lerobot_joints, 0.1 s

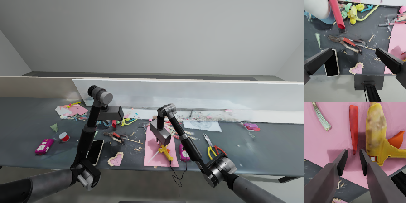R joints 137 -104 -116 -69 11 116 86, 521 -47 33, 1 0 -100, -80 -60 -1, 22. L joints -119 -104 121 -112 3 134 -31, 569 244 179, 21 0 -98, 0 -100 0, 82. Torso joints 492. Base. Camera 139 1 711, 77 0 -63, 0 -100 0
{"right_j1.pos": 136.7, "right_j2.pos": -104.1, "right_j3.pos": -116.1, "right_j4.pos": -69.4, "right_j5.pos": 10.9, "right_j6.pos": 116.1, "right_j7.pos": 86.3, "right_grip.pos": 26, "left_j1.pos": -118.8, "left_j2.pos": -103.6, "left_j3.pos": 120.5, "left_j4.pos": -112.3, "left_j5.pos": 3.4, "left_j6.pos": 133.6, "left_j7.pos": -30.8, "left_grip.pos": 100, "t1.pos": 492.0, "forward.pos": 0.0, "left.pos": 0.0, "turn_left.pos": 0.0}

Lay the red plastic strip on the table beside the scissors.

{"right_j1.pos": 136.5, "right_j2.pos": -103.9, "right_j3.pos": -116.2, "right_j4.pos": -69.3, "right_j5.pos": 10.9, "right_j6.pos": 115.8, "right_j7.pos": 86.3, "right_grip.pos": 25, "left_j1.pos": -118.8, "left_j2.pos": -103.6, "left_j3.pos": 120.5, "left_j4.pos": -112.3, "left_j5.pos": 3.4, "left_j6.pos": 133.6, "left_j7.pos": -30.8, "left_grip.pos": 99, "t1.pos": 492.0, "forward.pos": 0.0, "left.pos": 0.0, "turn_left.pos": 0.0}
